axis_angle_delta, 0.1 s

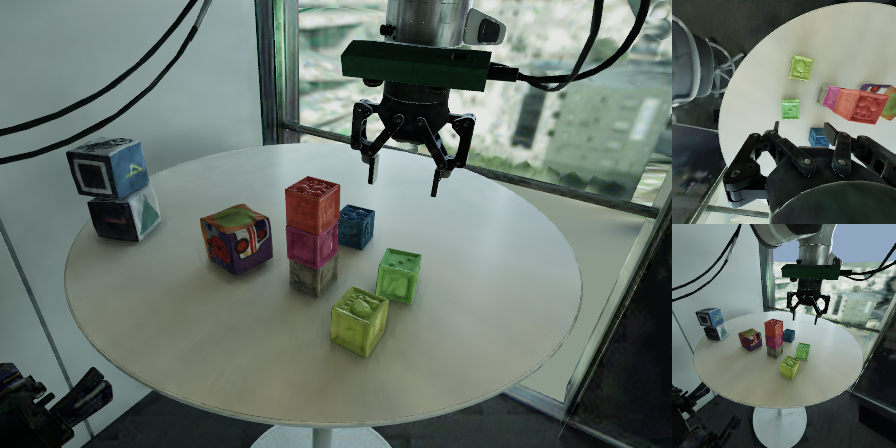R 596 -212 174, 0 1 -100, -22 98 1, 77. Camera 146 -404 386, 73 47 -49, 56 -83 4

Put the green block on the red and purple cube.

position: 1.5 -0.8 -8.3; rotation: -0.39 0.18 0.90 2.0; gripper: 7.8
